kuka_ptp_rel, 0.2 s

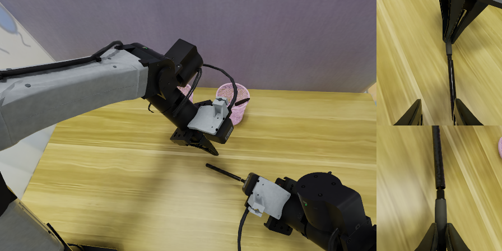R joints 39 45 11 -10 -2 -35, 184 -123 56, 53 48 -70, 85 -37 39, 9. L joints -32 108 79 -52 45 80, 255 -22 126, -28 -66 -69, -90 43 -4, 29. Camera 59 -5 550, 49 10 -86, 10 -99 -6

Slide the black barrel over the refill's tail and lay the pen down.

R: PTP_REL {A1 -1.99, A2 6.51, A3 0.73, A4 2.64, A5 -5.36, A6 2.44}
R: GRIP(3.7)
L: PTP_REL {A1 2.90, A2 1.06, A3 1.77, A4 -4.51, A5 -0.20, A6 4.32}
L: GRIP(29.8)
